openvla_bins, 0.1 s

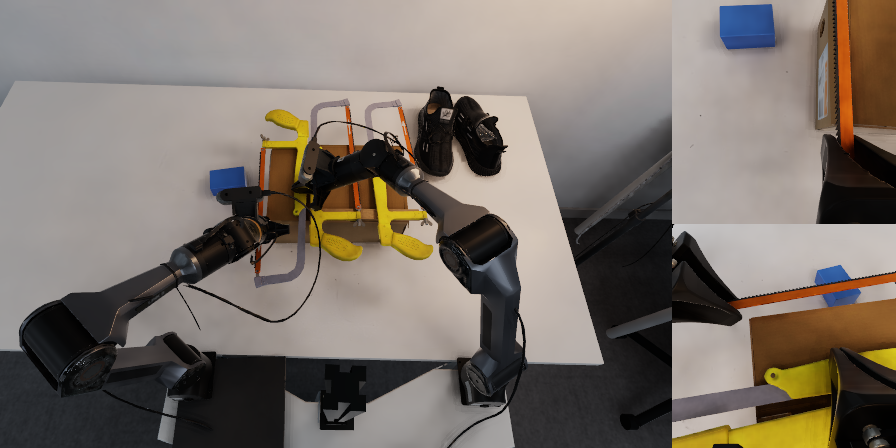R -86 -81 876, -76 20 62, 14 -88 46, 0. L -165 9 842, -1 -6 100, 100 -7 1, 12. Camera 886, 2 -46 -89

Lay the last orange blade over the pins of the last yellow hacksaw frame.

128 128 128 128 128 128 0 128 128 129 128 128 128 0
